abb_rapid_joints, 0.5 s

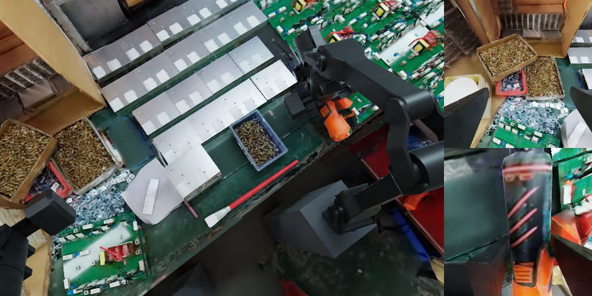R joints -18 98 63 -55 19 -5, 260 -401 51, -10 -31 -95, -21 -92 32, 39. L joints 1 71 73 -44 0 0, 355 267 272, 75 2 -66, 2 -100 -1, 86. Camera 145 -3 747, 22 -15 -96, -56 -83 0
T_ROB_R: MoveAbsJ [-17.6,97.6,62.9,-55.1,18.7,-4.7], vmax, fine, tool0;
T_ROB_R: g_MoveTo 39.2;
T_ROB_L: MoveAbsJ [0.9,70.6,73.1,-43.9,-0.4,0.3], vmax, fine, tool0;
T_ROB_L: g_MoveTo 86.0;

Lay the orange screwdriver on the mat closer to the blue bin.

T_ROB_R: MoveAbsJ [-15.5,95.5,57.8,-54.8,18.4,3.5], vmax, fine, tool0;
T_ROB_R: g_MoveTo 20.1;
